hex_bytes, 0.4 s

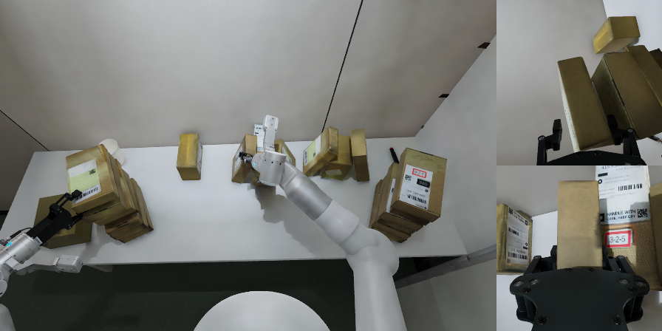R -31 849 529, -26 74 62, 93 36 -3, 43. L -499 703 299, 43 30 85, -13 95 -27, 59. Camera 1030, -4 87 50, 100 4 0

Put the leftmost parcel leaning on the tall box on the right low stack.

83F7B07B38088067FCFFF89389166D73580081624D
